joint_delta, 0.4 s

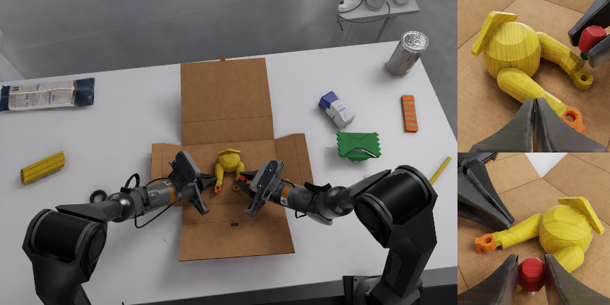R joints 42 113 -28 -29 -52 7, 314 -46 44, 55 70 -45, 78 -62 -2, 20. L joints -21 112 -43 60 -42 -26, 329 34 28, 35 -76 -55, -91 -42 0, 0. Camera -2 3 875, 43 -3 -90, -12 -99 -3

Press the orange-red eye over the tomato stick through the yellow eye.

R512498487510513500480 L478500512480514515500
